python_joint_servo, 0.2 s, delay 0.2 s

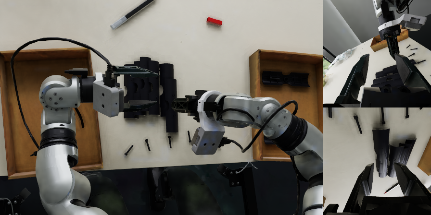R joints -60 -34 53 -2 -37 -27 74, 271 3 54, 15 33 -93, 0 94 34, 39. L joints -45 40 -35 50 -60 -52 -90, 293 83 124, 2 -100 -1, -89 -2 -46, 50. Camera 161 223 847, 13 -21 -97, -2 -98 21
right.servo_j([-1.050, -0.590, 0.921, -0.032, -0.644, -0.479, 1.285])
right.gripper.move(0.039)
left.servo_j([-0.777, 0.702, -0.612, 0.873, -1.051, -0.915, -1.579])
left.gripper.move(0.050)

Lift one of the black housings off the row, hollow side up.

right.servo_j([-1.028, -0.538, 0.967, 0.053, -0.735, -0.490, 1.207])
left.servo_j([-0.777, 0.703, -0.613, 0.873, -1.052, -0.915, -1.579])
